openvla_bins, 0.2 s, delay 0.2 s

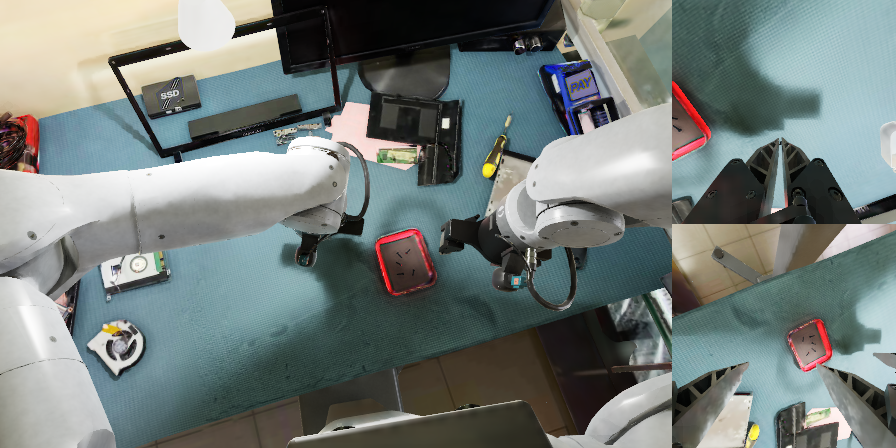R 195 48 731, -21 32 93, -97 -21 -15, 78. L -31 8 817, 0 22 98, -98 -17 3, 2. Camera 824, 0 -29 -96

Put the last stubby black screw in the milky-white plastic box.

128 128 128 128 128 128 255 106 123 127 139 126 120 1
